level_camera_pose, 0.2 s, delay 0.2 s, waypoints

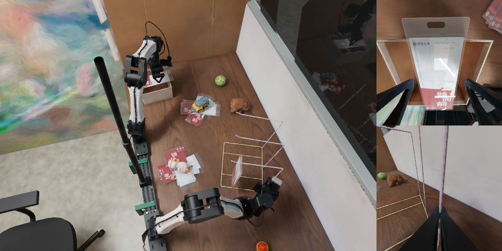R 384 1092 388, 60 16 78, 79 1 -61, 3. L -186 1107 1029, 0 100 -2, 32 -2 -95, 91. Camera 1240, 0 85 52, 100 0 0
R596773347560516578579501439003 L454777507500600498532498405091

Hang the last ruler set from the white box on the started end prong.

R596773347561516578579502438000 L452780508500600498532498405091
